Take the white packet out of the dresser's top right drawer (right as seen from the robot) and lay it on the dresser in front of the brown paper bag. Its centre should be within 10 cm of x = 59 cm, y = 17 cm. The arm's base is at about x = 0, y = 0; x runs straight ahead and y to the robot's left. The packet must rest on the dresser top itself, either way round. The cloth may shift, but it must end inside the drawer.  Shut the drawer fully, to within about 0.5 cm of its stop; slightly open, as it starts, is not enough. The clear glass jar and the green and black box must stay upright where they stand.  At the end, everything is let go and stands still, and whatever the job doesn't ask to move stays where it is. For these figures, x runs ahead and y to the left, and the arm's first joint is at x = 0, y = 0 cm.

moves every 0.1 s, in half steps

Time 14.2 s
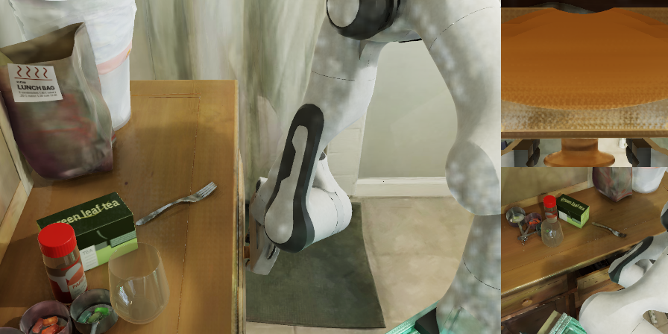C538 R500738482463593499497500600066e556597478

R501498496500500500473
R501500496500500500473
R502500494498500499485
R500500500
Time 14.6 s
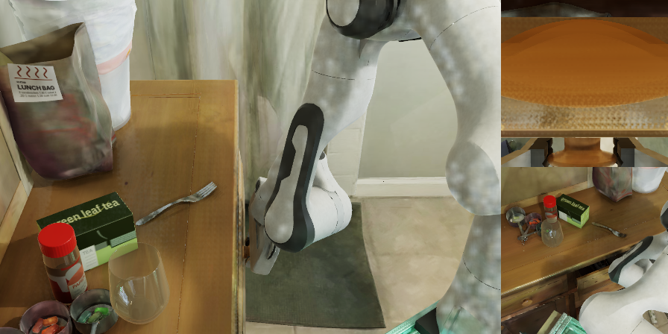C538 R500738481463593498496500600046e556597477

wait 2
R500500500500500500514
R527500499500500500493
R556500501500500500491
R585502501500500500490
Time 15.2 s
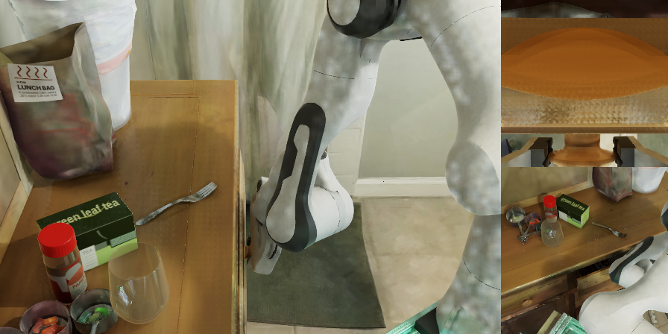C538 R501737481463593499496500600046e556596477

R608502501500500500493
R608502501500500500493
R614502501500500500493
R614502501
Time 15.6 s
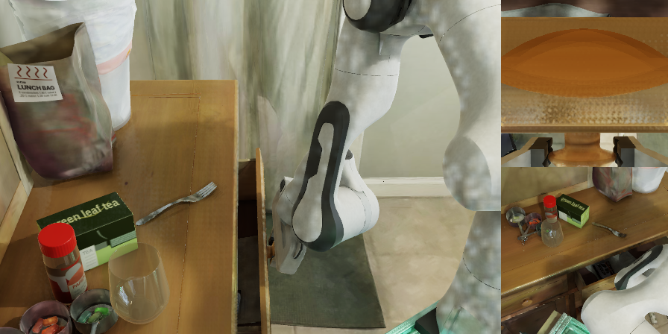C538 R514737481463593499496500600046e564596481

R599502501
R603502502
R606502501
R595502502
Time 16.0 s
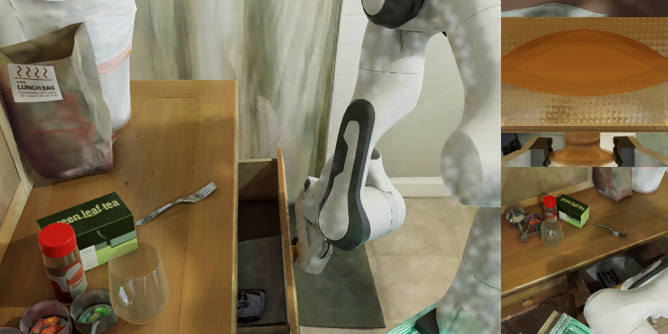C538 R527737481463593499496500600046e572596484

R597502503
R593502501
R585502501e584502513
R574502502e578502512
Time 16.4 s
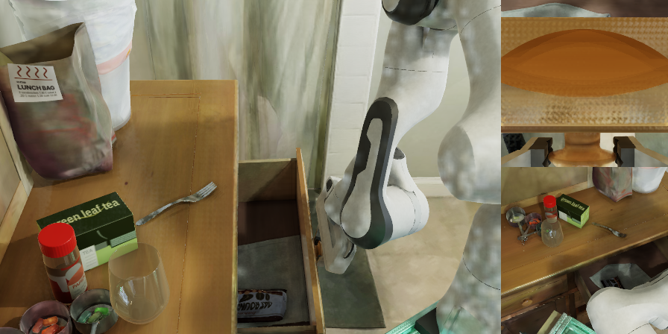C538 R538737482463593499496500600046e581596486

R564502502
R552502500
R543502502
R537502500
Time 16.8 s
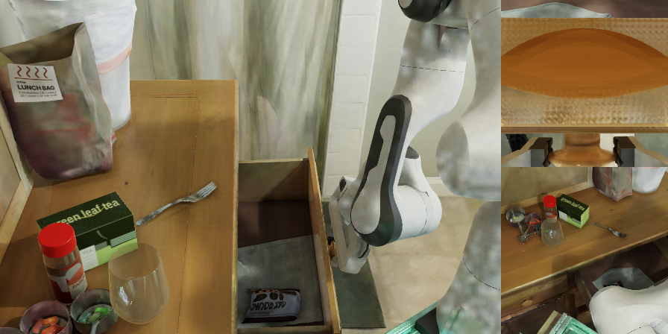C538 R544737482463593499496500600046e587596486

R535502500
R535502500
R537502500
R537502500e551502502
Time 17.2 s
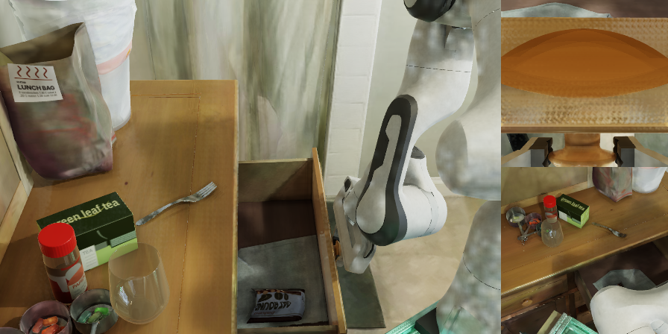C538 R546737482463593499496500600046e589596486

R533502501e548502501
R527502501
R523502500
R523502500
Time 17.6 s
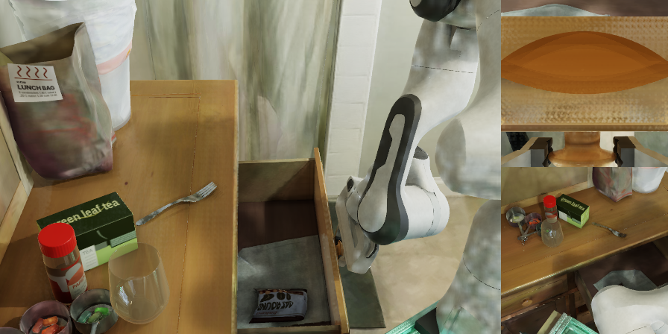C538 R547737482462592498496500600046e592596487

R523502500
R523502500
R523502500
R523502500
R523502500501500498532
R523502500501500498532
R521502500501500498523
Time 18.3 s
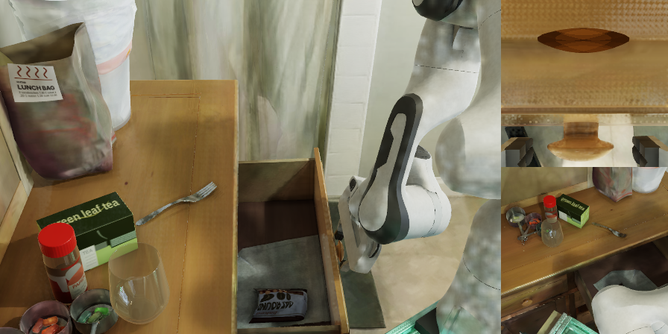C538 R549737482463593499497500600077e593596487

R513502497
R501502498
R492502498
R488502499
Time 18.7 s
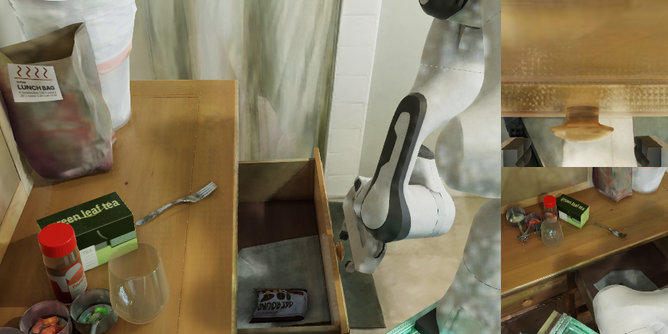C538 R551737482463593499497500600078e595595486

R496472499
R504442501
R507400498499500487500
R506366493500502477500
